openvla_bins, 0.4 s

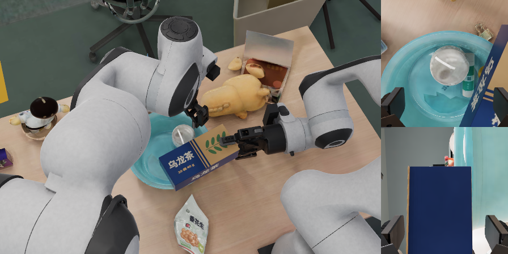R 82 54 1202, -98 17 -9, 0 45 89, 73. L -20 -33 1152, 0 45 90, 76 59 -29, 80. Camera 1219, 0 -42 -91

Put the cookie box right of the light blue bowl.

128 128 128 128 128 128 218 128 128 128 128 128 128 240
